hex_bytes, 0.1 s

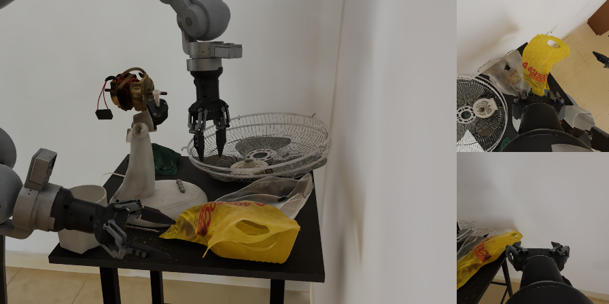R -90 436 704, 96 28 0, 0 -1 -100, 102. L -38 423 1027, 5 98 -18, -69 -10 -71, 55. Camera 618, 0 38 93, 100 0 0

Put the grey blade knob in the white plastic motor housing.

8008008008008008000007937A28527E97D97AA723
